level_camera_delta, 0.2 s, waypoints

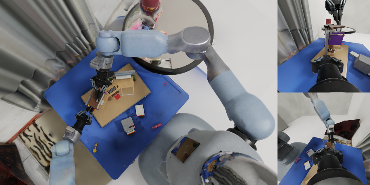R -194 1057 132, -22 67 -71, -91 12 40, 7. L -250 1218 120, 36 50 79, 91 -1 -41, 10. Camera 1304, 0 99 15, 100 0 0

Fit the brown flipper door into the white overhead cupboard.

R499504501498502500493 L500500500500500500490
